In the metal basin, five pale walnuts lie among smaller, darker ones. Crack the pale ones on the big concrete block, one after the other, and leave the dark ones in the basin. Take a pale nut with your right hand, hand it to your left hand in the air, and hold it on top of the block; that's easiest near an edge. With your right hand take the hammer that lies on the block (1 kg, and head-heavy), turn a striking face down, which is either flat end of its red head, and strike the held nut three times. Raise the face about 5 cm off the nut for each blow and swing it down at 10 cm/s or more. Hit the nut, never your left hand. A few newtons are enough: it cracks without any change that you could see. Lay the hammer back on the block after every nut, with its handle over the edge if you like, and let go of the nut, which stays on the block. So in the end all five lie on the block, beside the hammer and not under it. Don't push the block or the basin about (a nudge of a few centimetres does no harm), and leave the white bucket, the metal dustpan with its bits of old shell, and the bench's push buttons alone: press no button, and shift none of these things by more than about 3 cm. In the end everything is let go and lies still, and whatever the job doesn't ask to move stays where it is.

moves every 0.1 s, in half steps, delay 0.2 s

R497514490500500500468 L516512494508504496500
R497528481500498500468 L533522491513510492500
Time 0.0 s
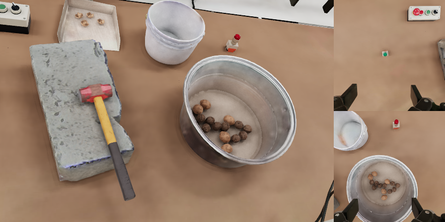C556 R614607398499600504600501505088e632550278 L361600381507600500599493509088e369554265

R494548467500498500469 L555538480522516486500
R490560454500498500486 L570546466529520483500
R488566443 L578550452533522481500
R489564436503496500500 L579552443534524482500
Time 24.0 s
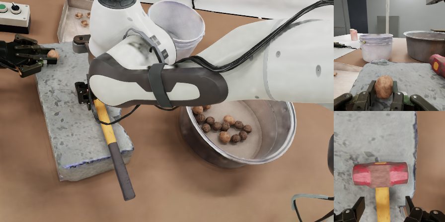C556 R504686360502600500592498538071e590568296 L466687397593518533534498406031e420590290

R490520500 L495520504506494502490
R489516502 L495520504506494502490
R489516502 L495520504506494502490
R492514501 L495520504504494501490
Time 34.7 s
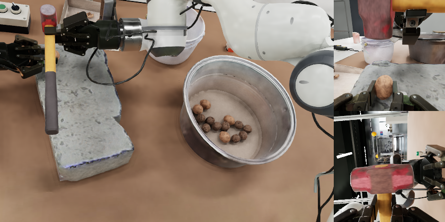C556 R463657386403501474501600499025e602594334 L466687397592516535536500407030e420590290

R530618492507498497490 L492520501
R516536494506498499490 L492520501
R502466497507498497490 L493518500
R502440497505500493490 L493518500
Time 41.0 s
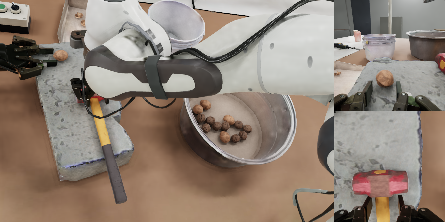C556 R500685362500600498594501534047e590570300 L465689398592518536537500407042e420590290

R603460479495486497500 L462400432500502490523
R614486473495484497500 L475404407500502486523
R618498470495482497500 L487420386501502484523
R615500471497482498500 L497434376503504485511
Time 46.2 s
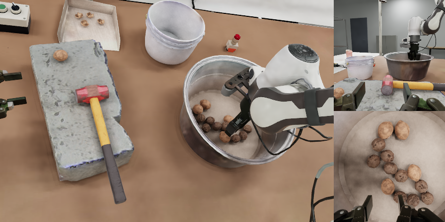C556 R604697361500600499572500569047e632551282 L458667354594501535535500406066e424572262

hold
R499518504500508500506
R498538506500516500506
R499556504500516500505
R502566501500514497500
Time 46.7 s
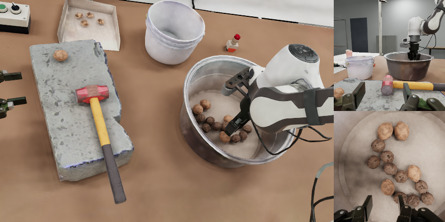C556 R604698362499600500573501568050e631551283 L458667354594501535535500406066e424572262

R503564500500510497500
R501544498500506497500
R498534499
R497524500
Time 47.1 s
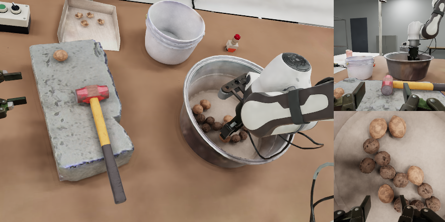C556 R604706362500600500578500563052e627552289 L458667354594501535535500406066e424572262

R496520502
R496520502
R498522503
R498522503
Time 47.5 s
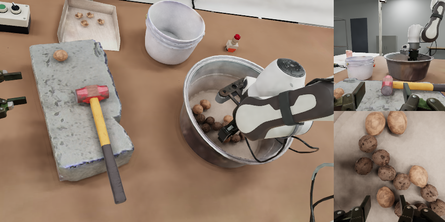C556 R605710362500600500578500562052e624554293 L458667354594500535535500406066e424572262

R498522503
R498518506
R498512506
R497506508
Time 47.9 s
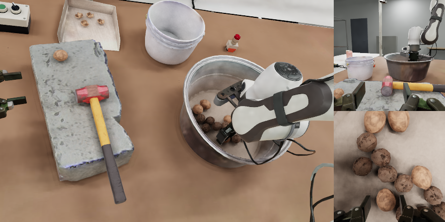C556 R604713362500600500578500562052e622555295 L458667354594500535535500406066e424572262

R497502508
R497500508
R497500508
R498500506
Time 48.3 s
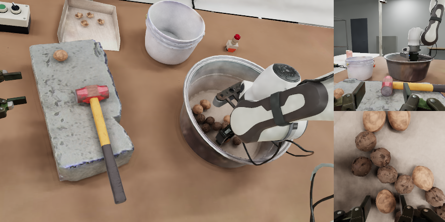C556 R604714362500600500578500562052e621555296 L458667354594500535535500406066e424572262

hold
hold
hold
hold
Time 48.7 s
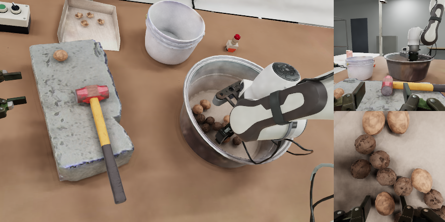C556 R604714363500600500578500562052e621555297 L458667354594500535535500406066e424572262

hold
hold
R500498497498500499460
R500500497498500499460
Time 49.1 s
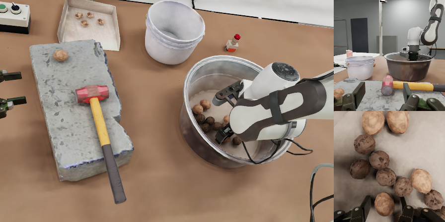C556 R604714363500600500578500562052e621556297 L458667354593500535535500407066e424572262

R500500497498500499460
R500500497500500500466 Le511508498
R498500499500500500469 Le511508498
R500500500500500500469
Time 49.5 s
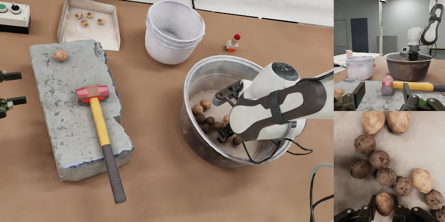C556 R604714363500600500578500562032e621556297 L458667354593500535535500407066e424572262

R498472499500500500469
R498446499
R490416498 L513498506
R482394495 L525494510e520512485
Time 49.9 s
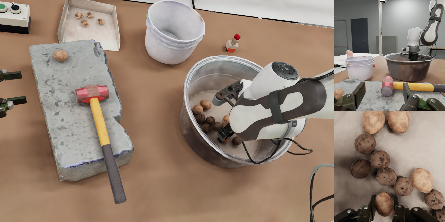C556 R604714362500600499578500563032e621555296 L458667354593500535535500407066e424572261

R475380490 L537492514e519510479
R481404489 L534496514
R476410486 L541496519
R471414485 L543492525
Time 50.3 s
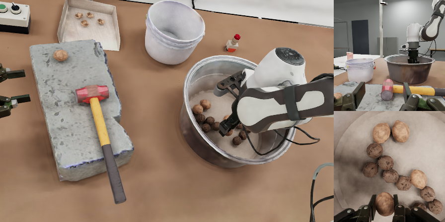C556 R601702363500600498578501563032e627552288 L461665355593499536536500407066e425572259

R463412484 L550488530
R469426488 L543490525
R465422490 L548488526
R465420490 L552486527
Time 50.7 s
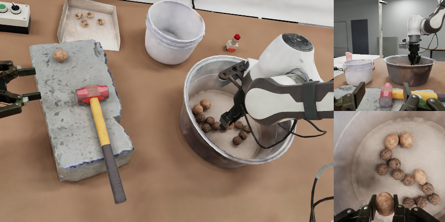C556 R596691362499600498578502563032e632550279 L467663357593500536536500407066e426572257

R467426491 L548486526
R459424496505502496490 L552486524e490492503
R452424496505502496490 L552486524e487492508
R441426498500504503490 L549484524
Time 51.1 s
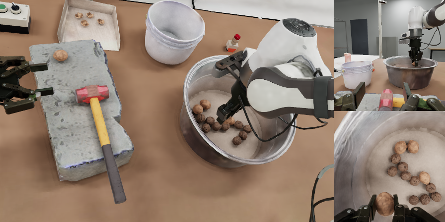C556 R589681361499600498577503563032e635550274 L473661359593500536536501407066e426571255

R432430499498506510490 L547482523
R423440502487510525490 L539482520
R416446502480512535490 L535484517
R412458507477510543490 L530488513e480488515
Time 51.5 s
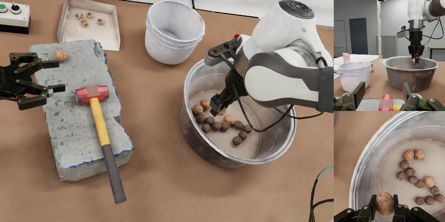C556 R580672361496600497578505563032e636550272 L479659362594501535535501406066e426571255

R412468514476508544490 L528490512e479486517
R410482520475508543490 L525488513
R408492523473508542490 L524486514
R406496527473508542490 L522486518
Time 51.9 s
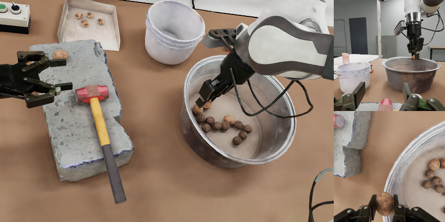C556 R566664360473595486577530556032e635550274 L483659363594502535535501406066e426571254

R404498528473508542490 L522486518
R405498531475508543490 L516490516
R405496531476508542490 L511492515
R408496531476508542490 L508494513e478488524
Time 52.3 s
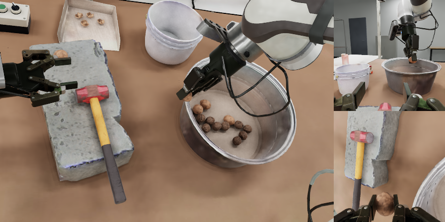C556 R551662361450583474568556547032e629551282 L486657363594501535535501406066e425570254

R409496529476508542490 L505494513e476488524
R411496530475510543490 L506494512
R412498531473510542490 L505490511
R415498534473510542490 L504492508
